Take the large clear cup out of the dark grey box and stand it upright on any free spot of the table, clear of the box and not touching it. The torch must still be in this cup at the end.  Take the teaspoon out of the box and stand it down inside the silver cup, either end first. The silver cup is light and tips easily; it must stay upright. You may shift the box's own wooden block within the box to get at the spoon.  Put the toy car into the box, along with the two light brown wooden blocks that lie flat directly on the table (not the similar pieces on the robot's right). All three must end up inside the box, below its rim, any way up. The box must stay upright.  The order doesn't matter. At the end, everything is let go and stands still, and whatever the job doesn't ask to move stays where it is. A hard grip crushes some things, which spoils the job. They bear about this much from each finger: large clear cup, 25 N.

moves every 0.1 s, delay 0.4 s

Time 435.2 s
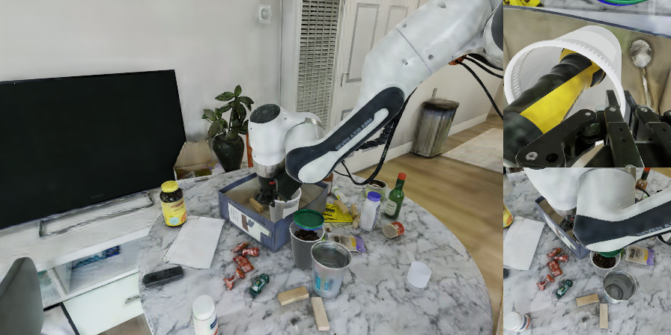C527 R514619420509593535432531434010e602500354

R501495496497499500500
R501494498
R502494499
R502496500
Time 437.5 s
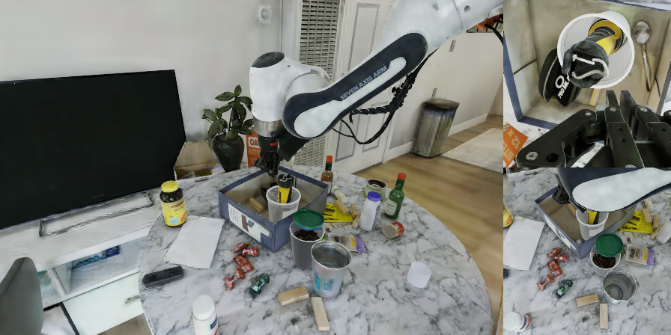C527 R514591420508594534432530433010e609488348

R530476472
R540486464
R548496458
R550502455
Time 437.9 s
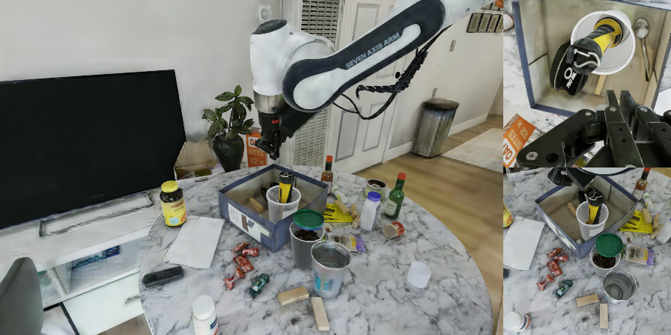C527 R515577418508594533432529433010e614481343

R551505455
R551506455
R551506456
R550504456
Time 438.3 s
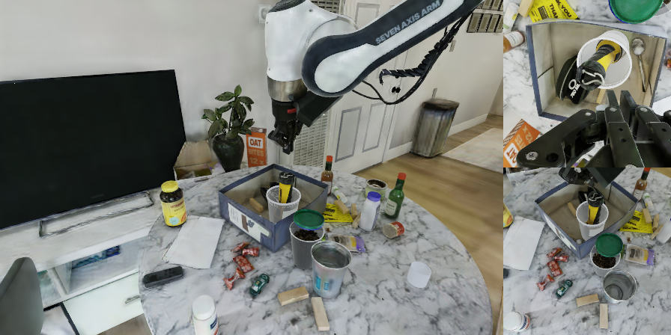C527 R526572408510594532432530433010e622472335

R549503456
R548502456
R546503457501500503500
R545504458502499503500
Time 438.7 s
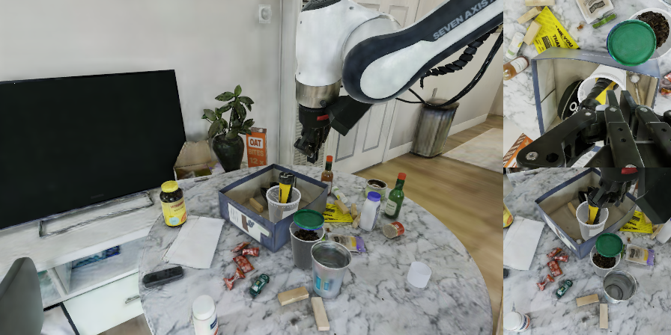C527 R541573394511594531432530433010e631465322

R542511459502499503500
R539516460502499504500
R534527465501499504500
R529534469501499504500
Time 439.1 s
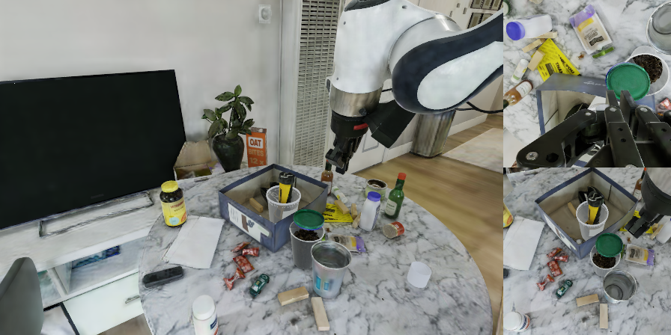C527 R555574381512594531432530433010e641461307

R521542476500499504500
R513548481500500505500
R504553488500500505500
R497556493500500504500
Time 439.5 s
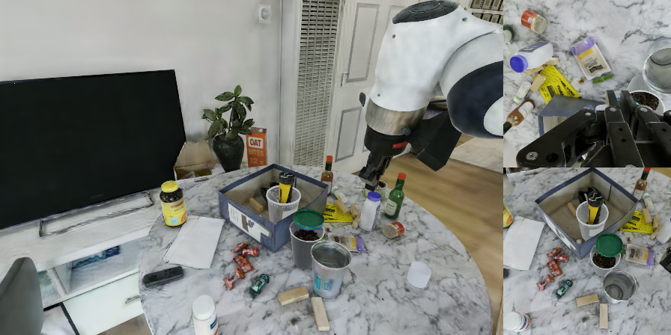C527 R568581370512594532433531433010e648460296

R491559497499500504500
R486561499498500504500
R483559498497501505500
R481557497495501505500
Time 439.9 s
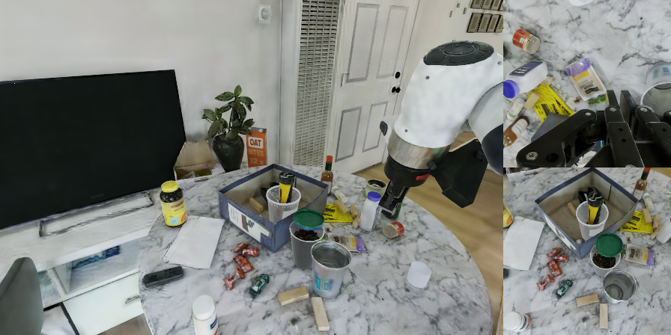C527 R576596365511594533433531433010e645460298

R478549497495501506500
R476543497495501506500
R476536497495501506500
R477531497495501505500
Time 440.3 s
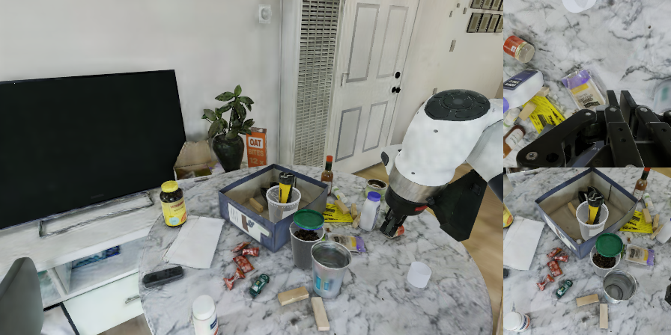C527 R578609366511593535433533433010e639461309

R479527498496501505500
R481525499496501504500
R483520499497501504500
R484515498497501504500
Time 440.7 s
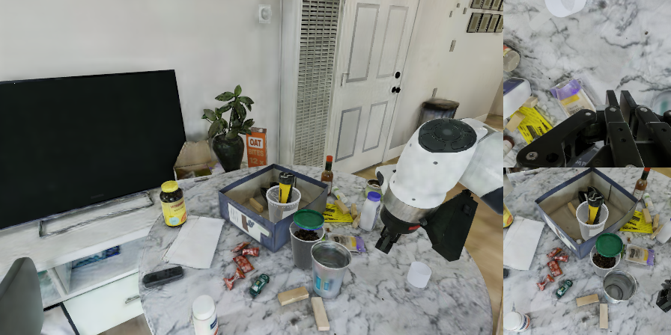C527 R577619365510594533433531433010e633464323

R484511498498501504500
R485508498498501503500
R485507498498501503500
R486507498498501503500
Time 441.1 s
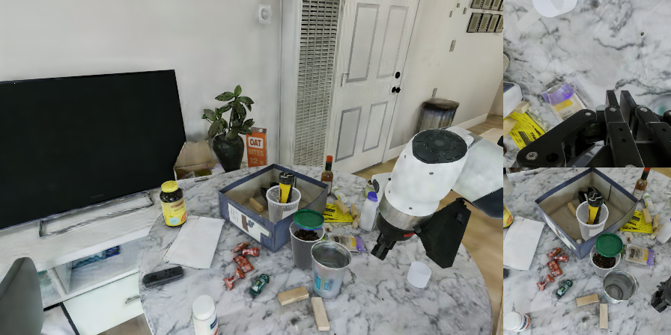C527 R576623365509594532432530433010e631466328

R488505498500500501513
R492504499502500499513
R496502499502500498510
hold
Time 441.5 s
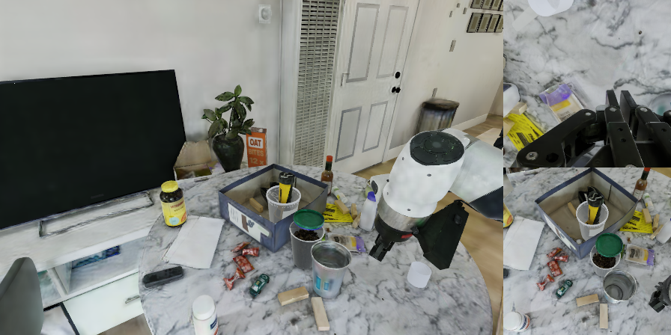C527 R574623365509594532432529433010e630467330

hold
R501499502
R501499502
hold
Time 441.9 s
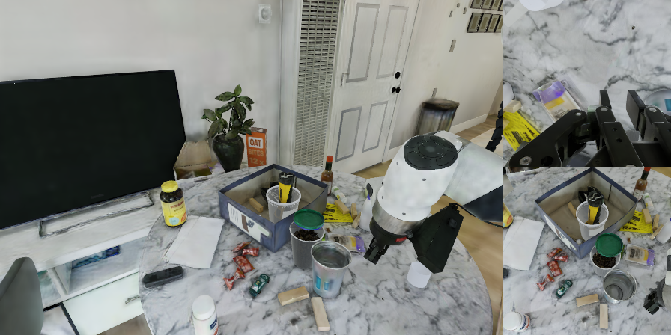C527 R572625365509594533432529433023e629468331

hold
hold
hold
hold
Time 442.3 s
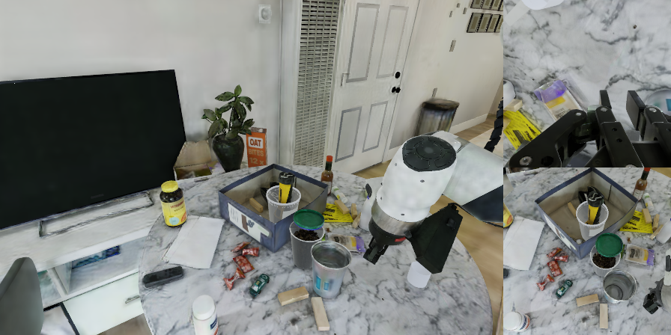C527 R572625365509594533432531433023e628468331

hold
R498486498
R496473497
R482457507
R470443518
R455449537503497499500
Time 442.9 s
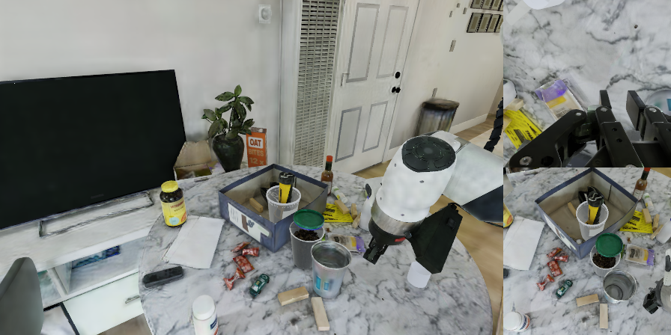C527 R572624365510594533431530434023e629467329

R444461550503497499500
R436477557502497499500
R430491560499498498500
R427501561497498498500
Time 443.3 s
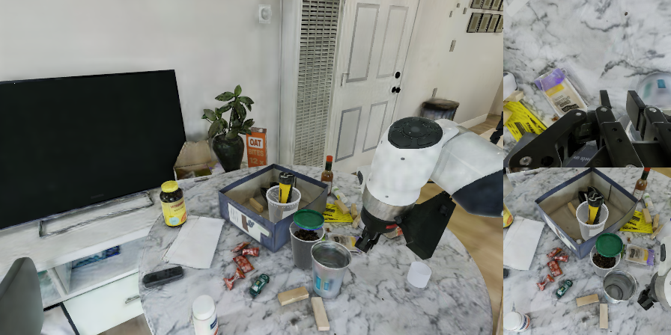C527 R562611370510594534431531435023e629466326

R424506563497498498500
R422507565497498498500
R421506566498498498500
R427510564499497498500
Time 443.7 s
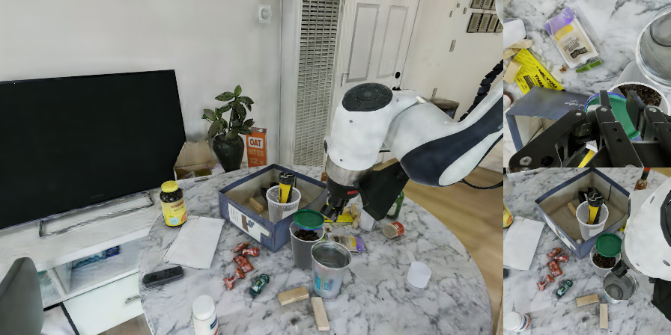C527 R546604384510592537431533435023e626469331

R434514561499497498500
R454523550499498498500
R470530540499498498500
R484524527
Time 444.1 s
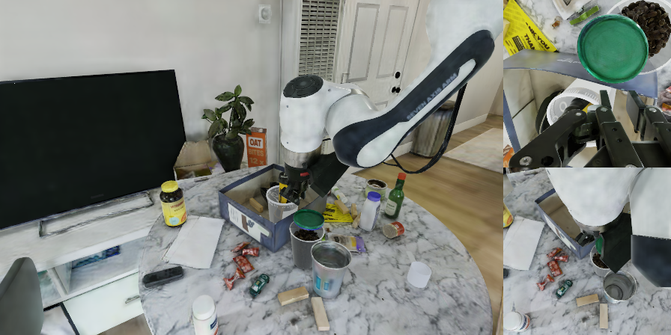C527 R525603402510593536432533435023e616481345

R491515518500497498500
R495504512501497499500
R496497510502497499500
R498495509502497499500
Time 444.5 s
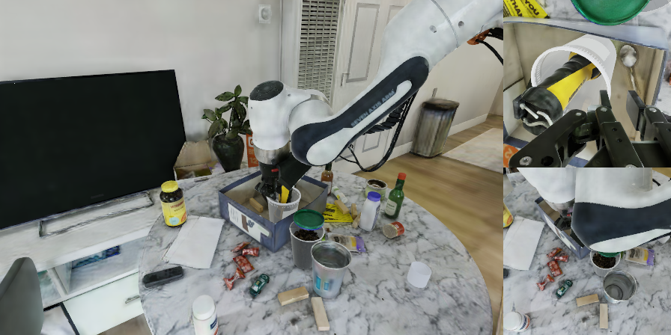C527 R514610412511593535432533434023e607493352

R499495508501498499500
R500497507
R501499505
R501501502
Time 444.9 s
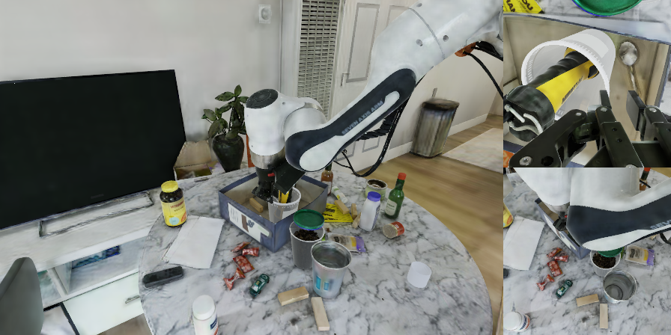C527 R513612414511593535433533434023e606496354

hold
R500502498
R499501498
hold
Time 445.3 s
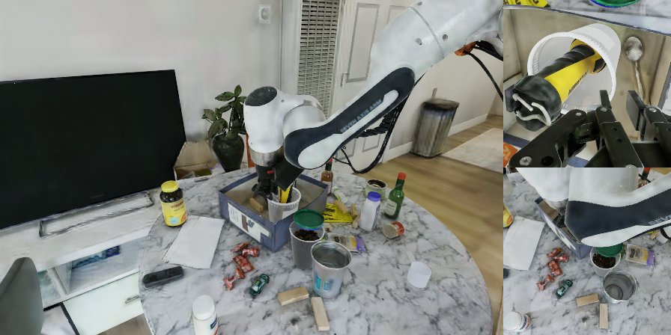C527 R513611416511593536434534433023e605496354

hold
hold
hold
R501510503499500501500
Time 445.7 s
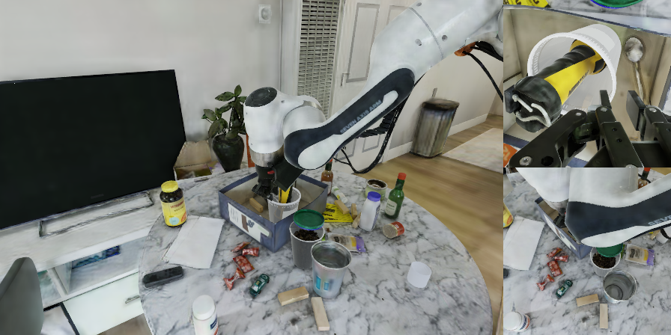C527 R513611415512593536434534433023e605497354

R501519506498500502500
R502527509497500504500
R500532511496500505500
R499532512495499506500
R499529512495499506500
R497520508496499506500
R496511505497499505500
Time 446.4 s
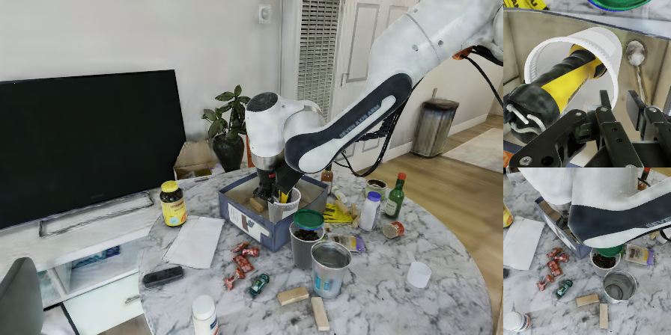C527 R515618417511593534433532433023e605500356

R495503502498499504500
R495499500499499503500
R495499499
R496499498
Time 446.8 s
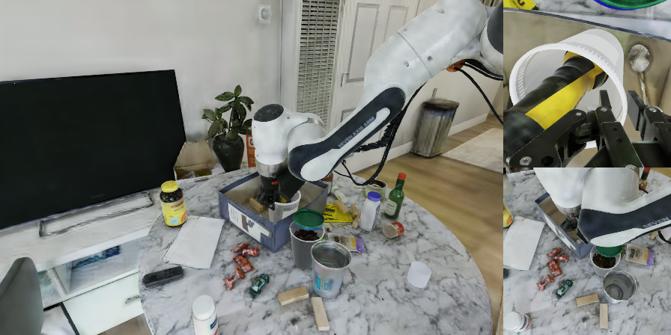C527 R516624420508595531432528432023e605503359

R497500498
hold
hold
R502501499
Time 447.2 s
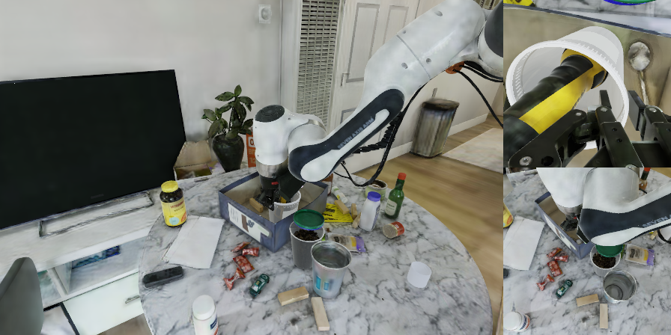C527 R514624420507595531432527431023e605503359

R502501499
R502501498
R502501498
R501500498
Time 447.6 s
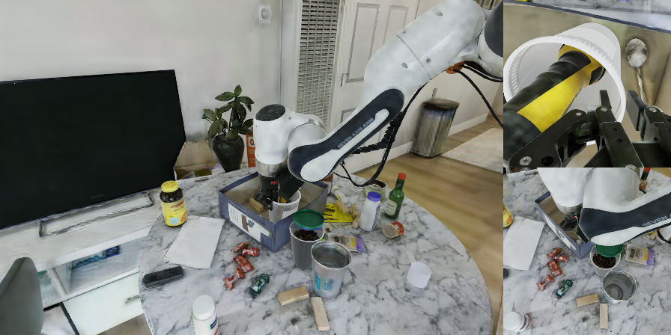C527 R514624420505595531432526431023e605503359

hold
hold
hold
hold
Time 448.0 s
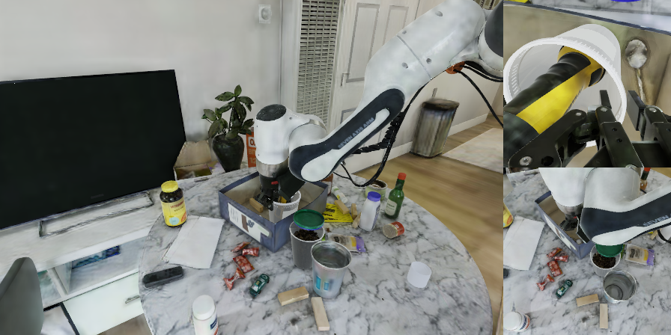C527 R514624420505595530432526431023e606503359

R501499500500501500486
R501499500500501500486
R501499500500501500490
hold
R501499501502500497500
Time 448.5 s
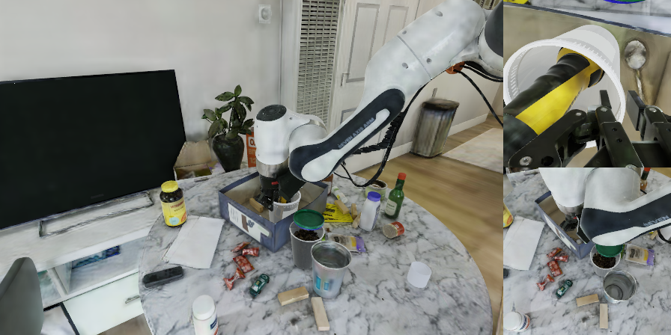C527 R514624420505595530432525431015e606503360

R501498502505500495500
R501498503507500493500
R501497504509500491500
R501496505508501492500
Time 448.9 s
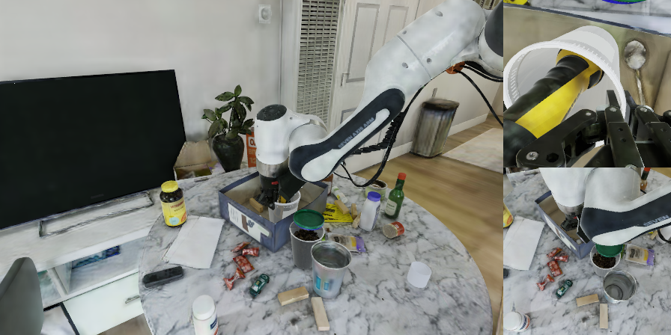C527 R514624420505595530432525431010e605503359

R501495506507501494500
R501491509507502495500
R502486511507502496500
R502481511507502495500
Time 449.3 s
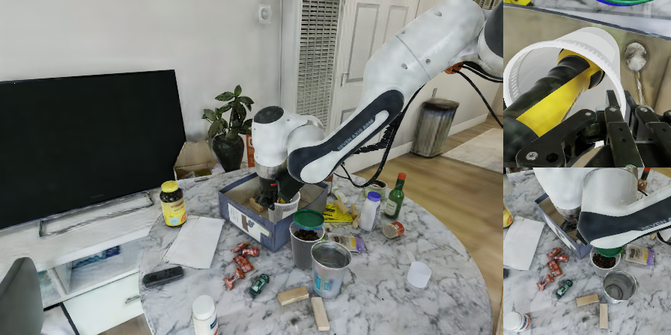C527 R514624418509594533434530431010e604503358

R502475511507501495500
R501470511508501495500
R500466510508501495500
R501465510508501495500
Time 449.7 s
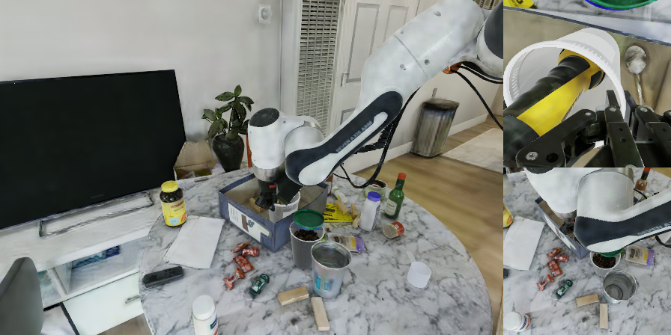C527 R514624418511594533435532431010e603503357

R501465509508500495500
R502465509508500495500
R502466509507500495500
R503466509507500495500
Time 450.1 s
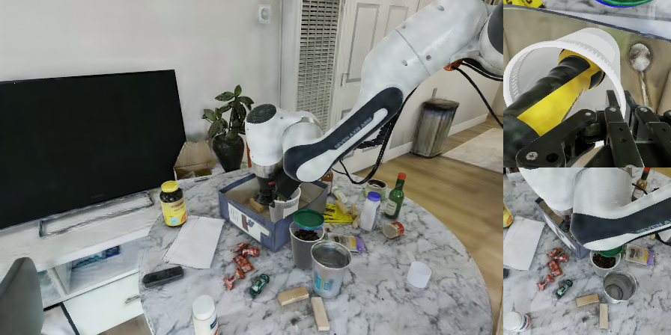C527 R514620419513593536435535433010e603502356

R503465509507500495500
R503465509507500494500
R503465508507500494500
R503465508508500494500
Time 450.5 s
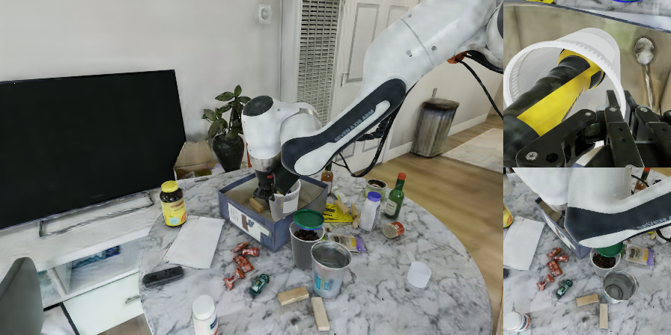C527 R514613419515591538436538434010e603499354

R502465508508500494500
R503465508508500493500
R503464509508500493500
R502464509508499493500
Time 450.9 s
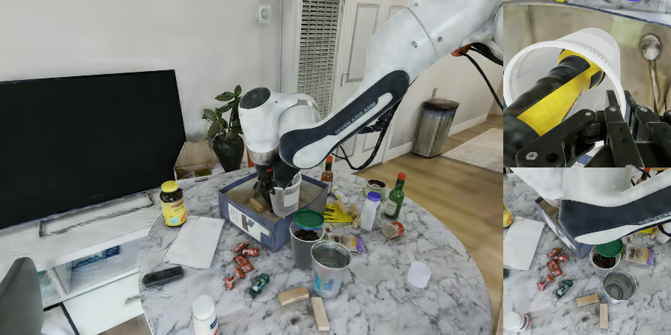C527 R514607419518590541436542435010e603497352

R502464510509499493500
R502464510509499493500
R502464510509499493500
R502464510509500493500
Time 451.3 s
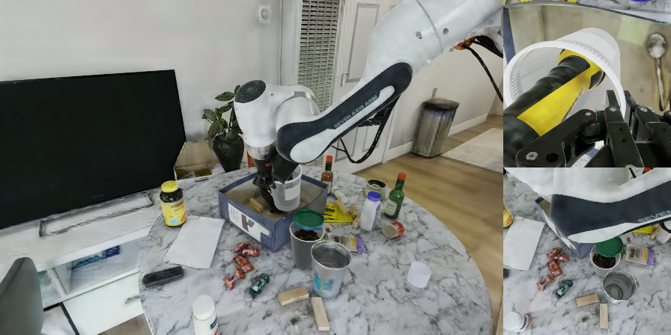C527 R515602419521588544438546437010e603495350

R502463510509500494500
R502469510508499495500
R502474510507499496500
R502479510506499496500
